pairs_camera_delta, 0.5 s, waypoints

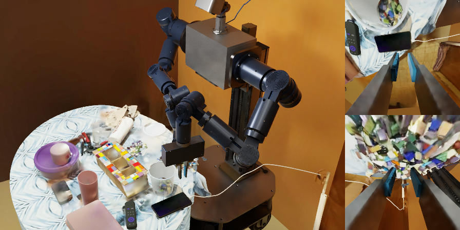R 75 184 1938, 30 80 52, 7 -56 83, 27. L 40 236 1630, 0 83 57, 92 -23 33, 17. Camera 1279, 0 -83 -56

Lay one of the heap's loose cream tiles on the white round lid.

R: position x=+0 y=+6 z=+3 rotation rx=+0.0 ry=+0.4 rz=+0.2 grip=-1 | L: position x=+0 y=+0 z=+0 rotation rx=+0.0 ry=+0.0 rz=+0.1 grip=-1
